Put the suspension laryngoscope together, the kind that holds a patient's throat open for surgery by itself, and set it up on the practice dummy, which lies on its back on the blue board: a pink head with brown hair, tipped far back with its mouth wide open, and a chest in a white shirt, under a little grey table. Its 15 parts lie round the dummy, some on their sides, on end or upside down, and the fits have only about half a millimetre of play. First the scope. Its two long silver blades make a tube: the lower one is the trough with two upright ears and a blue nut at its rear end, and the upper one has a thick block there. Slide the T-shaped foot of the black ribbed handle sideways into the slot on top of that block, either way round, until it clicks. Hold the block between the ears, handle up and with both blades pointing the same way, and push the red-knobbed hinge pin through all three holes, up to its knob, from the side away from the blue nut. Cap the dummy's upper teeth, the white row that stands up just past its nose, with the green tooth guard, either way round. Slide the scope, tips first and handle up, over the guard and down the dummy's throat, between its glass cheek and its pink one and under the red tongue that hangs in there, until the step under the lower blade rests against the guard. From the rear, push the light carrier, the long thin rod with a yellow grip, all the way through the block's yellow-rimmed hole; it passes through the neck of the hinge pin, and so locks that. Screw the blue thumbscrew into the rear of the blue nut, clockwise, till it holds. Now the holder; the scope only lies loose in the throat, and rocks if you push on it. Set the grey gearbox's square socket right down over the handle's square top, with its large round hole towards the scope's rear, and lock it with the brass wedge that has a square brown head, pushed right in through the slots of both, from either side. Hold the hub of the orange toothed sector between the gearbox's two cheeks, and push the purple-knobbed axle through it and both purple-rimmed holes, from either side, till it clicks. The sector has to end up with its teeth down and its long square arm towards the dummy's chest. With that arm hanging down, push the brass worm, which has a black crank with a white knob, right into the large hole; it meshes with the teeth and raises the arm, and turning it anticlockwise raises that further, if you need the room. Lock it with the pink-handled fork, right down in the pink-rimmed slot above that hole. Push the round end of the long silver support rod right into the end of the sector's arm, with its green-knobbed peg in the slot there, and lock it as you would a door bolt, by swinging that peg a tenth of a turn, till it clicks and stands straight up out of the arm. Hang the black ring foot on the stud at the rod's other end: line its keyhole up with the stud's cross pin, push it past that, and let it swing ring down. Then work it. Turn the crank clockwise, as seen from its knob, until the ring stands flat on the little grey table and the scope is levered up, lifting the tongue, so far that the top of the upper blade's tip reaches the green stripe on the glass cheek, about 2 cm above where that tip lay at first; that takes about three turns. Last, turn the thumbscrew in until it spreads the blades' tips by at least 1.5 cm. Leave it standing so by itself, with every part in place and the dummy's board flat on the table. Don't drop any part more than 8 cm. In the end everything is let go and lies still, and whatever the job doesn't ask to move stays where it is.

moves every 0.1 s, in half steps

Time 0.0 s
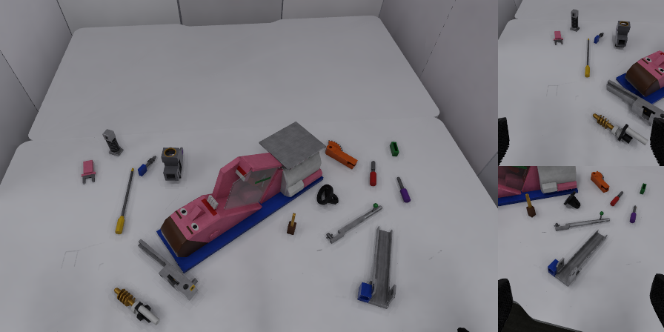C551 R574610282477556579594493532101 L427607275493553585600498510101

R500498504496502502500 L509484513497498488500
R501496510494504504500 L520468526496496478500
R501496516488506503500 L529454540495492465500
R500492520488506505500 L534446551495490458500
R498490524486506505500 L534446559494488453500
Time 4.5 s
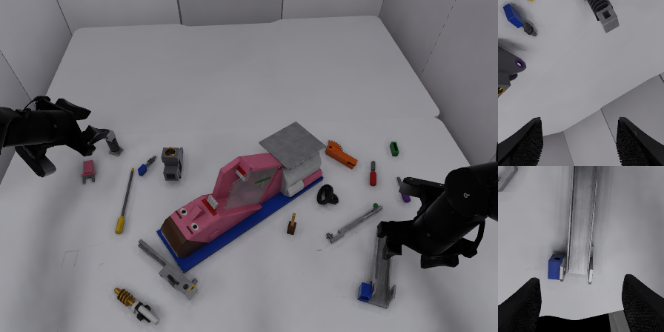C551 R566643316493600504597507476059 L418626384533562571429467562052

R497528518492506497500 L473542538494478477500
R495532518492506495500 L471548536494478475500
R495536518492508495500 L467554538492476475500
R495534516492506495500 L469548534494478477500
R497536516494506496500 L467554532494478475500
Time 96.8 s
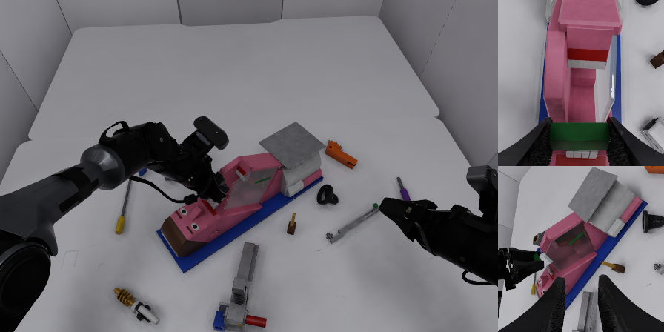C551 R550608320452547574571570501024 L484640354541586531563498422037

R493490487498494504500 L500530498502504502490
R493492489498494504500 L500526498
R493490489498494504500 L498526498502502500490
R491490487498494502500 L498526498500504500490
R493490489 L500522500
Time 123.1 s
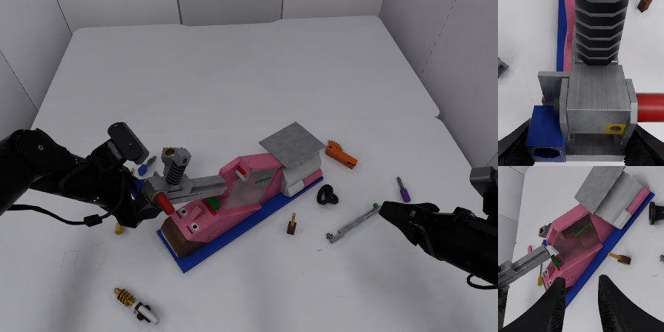C551 R549606318449547572570572502024 L456624335540586533560502420057

L498526502
L502528502
L504532502
L504532502
L502526502
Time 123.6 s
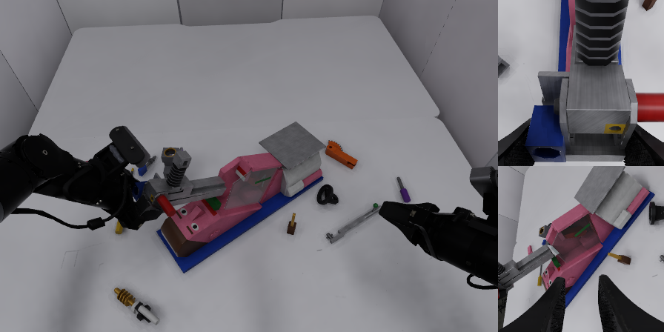C551 R549606318449547572570572502024 L456626336540585534561503421057

L502520500
L502518498
L502516496
L502516496
L502514496
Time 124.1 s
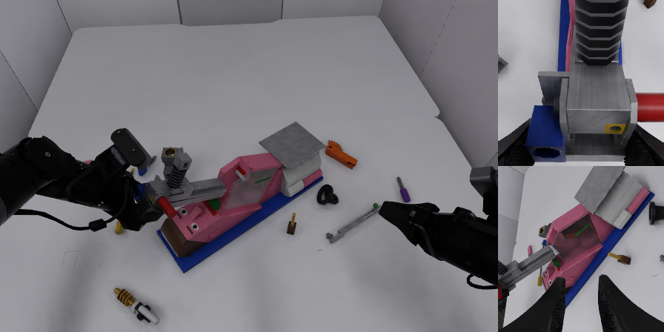C551 R549606318449547572570572502024 L456628336540586533561502421057

L502510498
L502504500
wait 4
L502502500
L506502502
L506502502
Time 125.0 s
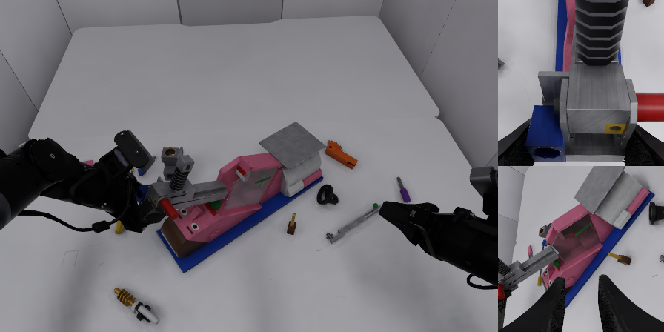C551 R549606318449547572570572502024 L456629336540586532561502420057

hold
hold
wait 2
L502502504
L506504506
L506504504
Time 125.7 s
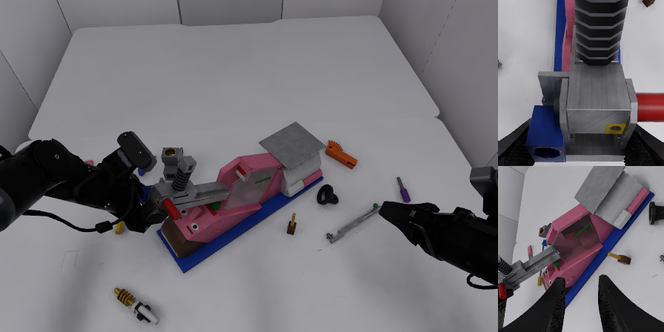C551 R549606318449547572570572502024 L457630336540586532561501421057

L504500504
L502498504
hold
L500496502
L500496502
L500496502
L500496502
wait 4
L504502504
L508506507
L508508507
L507512509
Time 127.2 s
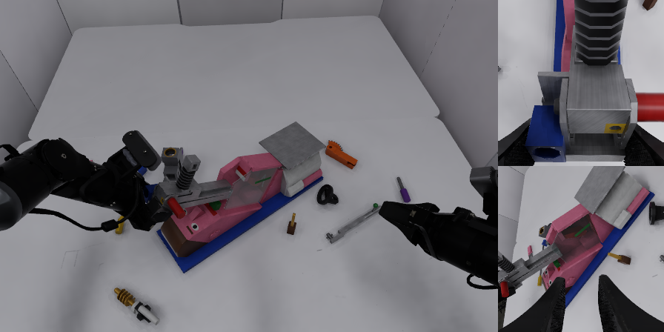C551 R549606318449547572570572502024 L459630337540586532561502420057

L509512509498502502490
L509510509
L509510509
L509510509
L508510507
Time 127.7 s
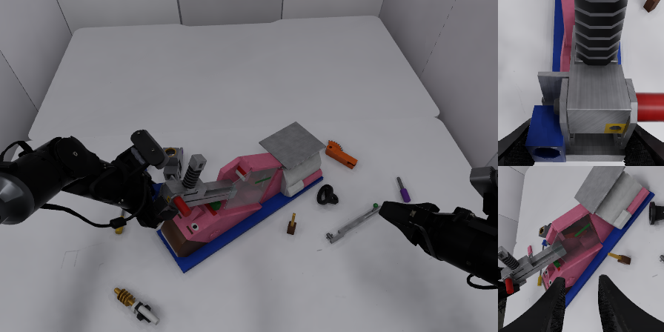C551 R549606318449547572570572502024 L461632339540586531560501420057

L508512507
L510512507
L508512507
L508512507
L509512509
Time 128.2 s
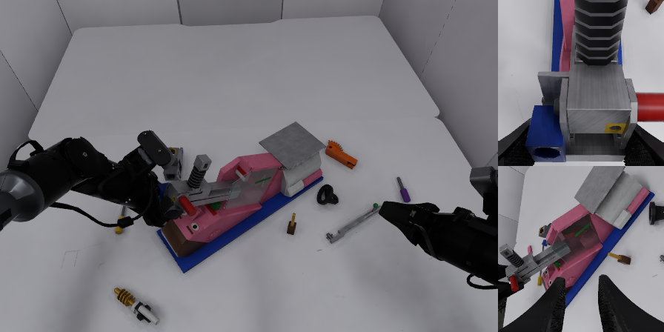C551 R549606318449547572570572502024 L463634340540586531560501420057

L510512507
L510512507
L510512507
L508510507
L508510507
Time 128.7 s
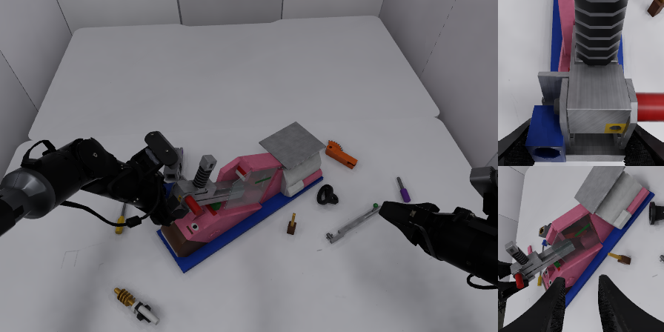C551 R549606318449547572570572502024 L465636342540586531560501420057

L509512509
L508510507
L508512507
L509510509
L507510509
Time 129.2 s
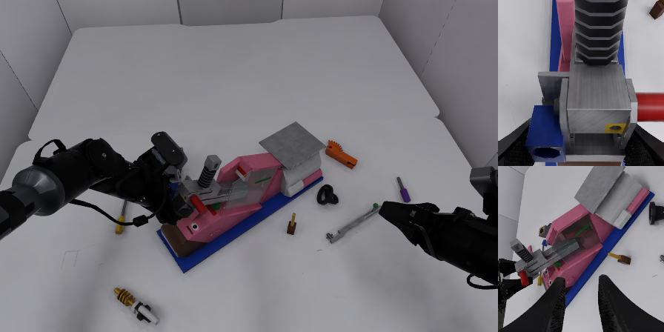C551 R549606318449547572570572502024 L467638343540586531560501420057

L509510509
L510512507
L508510507
L508510507
L509510509
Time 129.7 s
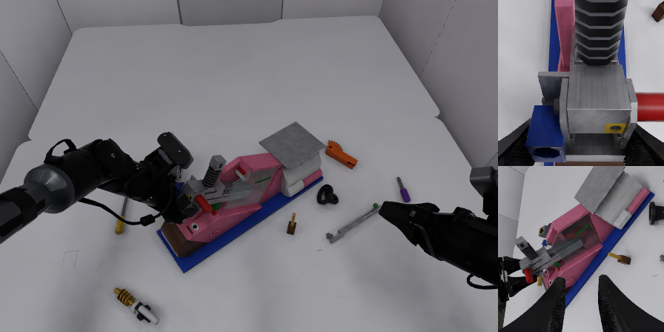C551 R549606318449547572570572502024 L469639345540586531560501420057

L507510509
L508510507
L509510509
L508510507
L508514507
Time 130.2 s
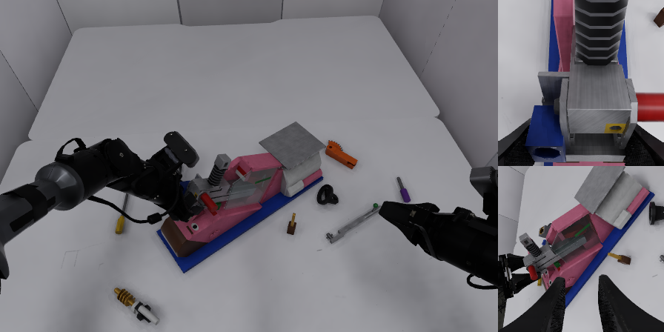C551 R549606318449547572570572502024 L471641347540586531560501420057

L508516507500500500490
L508516507
L508516507
L508516507
L506516504
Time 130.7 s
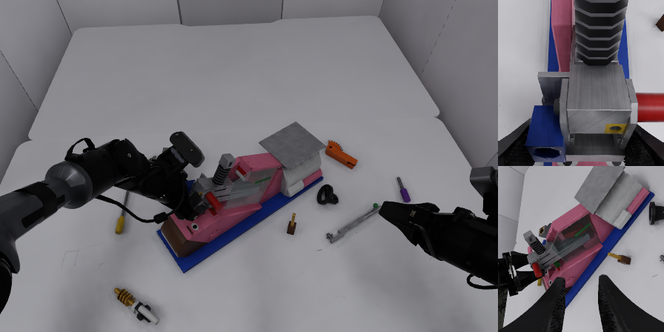C551 R549606318449547572570572502024 L473642348540586532560501420057

L506516506
L508516507
L508516505
L502514502
L498510500
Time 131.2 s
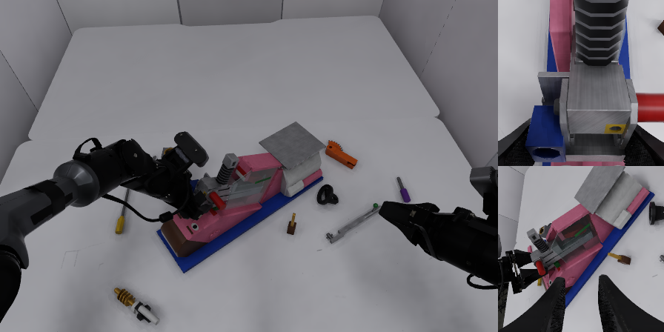C551 R549606318449547572570572502024 L475643349540586532560501420057

L500510500
L500510500
L498510500
L498510500
L500510500
L500508500
L500508500
L498508498
L498508496
L498508496500500502514
L498508496500500502514
L498508496500500502511
L497510490
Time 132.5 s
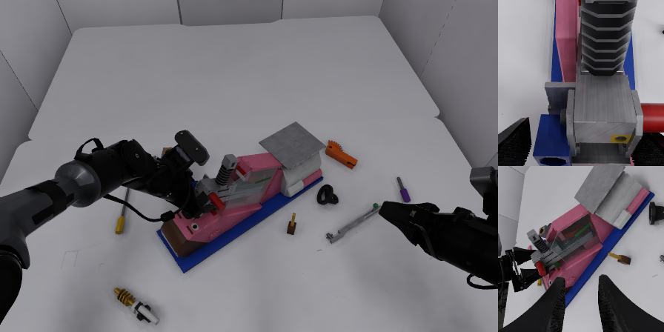C551 R549606318449547572570572502024 L475643351540585534561503421069

L497510488494502502500
L497510488494502502500
L478476476
L458442467496500502500
L434454477500484504500
L416480496504468506500
